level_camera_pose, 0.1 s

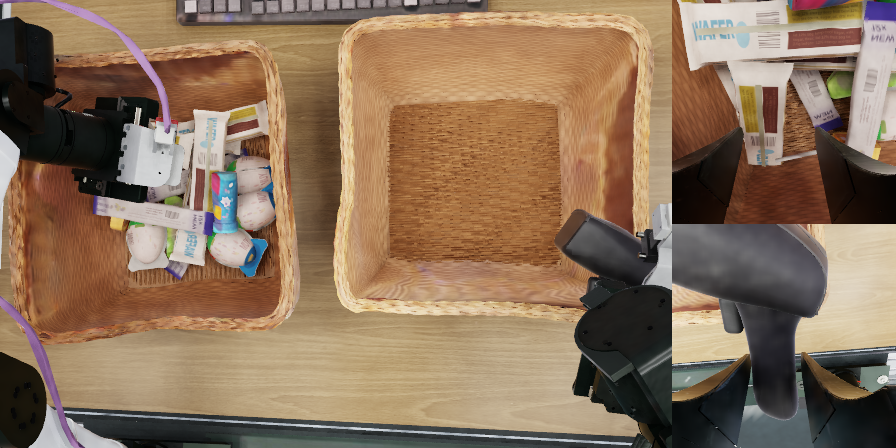R 178 618 -84, 3 92 40, 100 1 -10, 40. L -317 780 111, 48 87 -3, -15 5 -99, 58. Camera 855, -11 99 3, 99 11 0
R545655229503592540600501490040 L421695278548587497485505401058

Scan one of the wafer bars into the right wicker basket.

R545655229503592540600501490000 L420694282543590503484511402058
